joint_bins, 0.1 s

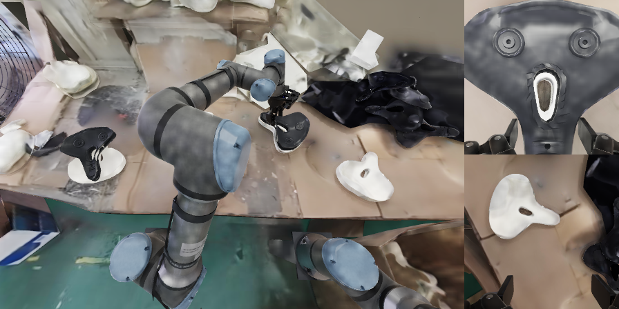R joints -135 -83 -94 -83 100 -112, 286 -707 378, 25 0 -97, 90 -37 23, 88. L joints -114 -131 -69 -71 74 103, 591 -191 103, -13 -24 -96, -80 60 -4, 71. Camera 51 21 759, 46 1 -89, 3 -100 0

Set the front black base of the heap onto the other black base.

128 128 128 128 128 128 255 128 128 128 128 128 128 255
